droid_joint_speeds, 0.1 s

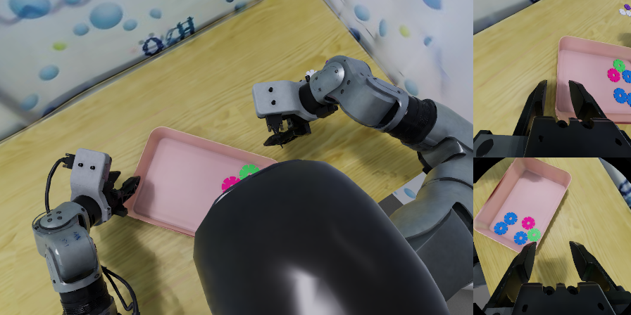R joints -38 -54 17 -27 14 58 64, 258 -109 105, 18 56 -81, 95 -32 -2, 52. L joints -29 38 1 -14 -4 66 -58, 299 147 63, 42 -56 -71, -68 -72 17, 34. Camera 78 43 703, 25 -13 -96, -46 -89 0

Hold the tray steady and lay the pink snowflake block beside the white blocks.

[-0.86, 0.65, 1.22, -0.20, -0.26, 0.56, -0.16, 0.36, 0.00, 0.00, 0.00, 0.00, 0.00, 0.00, 0.00, 0.59]
